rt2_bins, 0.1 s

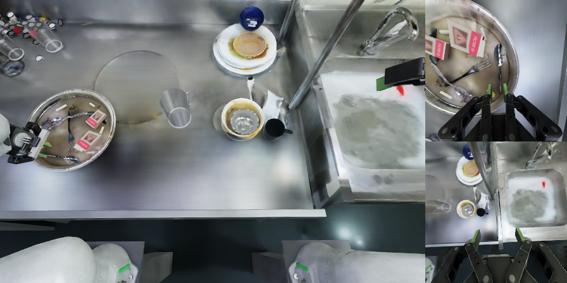R 343 -362 379, 47 1 -89, -2 -100 -2, 88. L 363 574 28, 10 -5 -99, -97 21 -11, 30. Camera 74 3 699, 43 -1 -90, -1 -100 0

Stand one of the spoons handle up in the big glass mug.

0 128 128 128 128 128 128 0 128 128 126 128 128 126 167
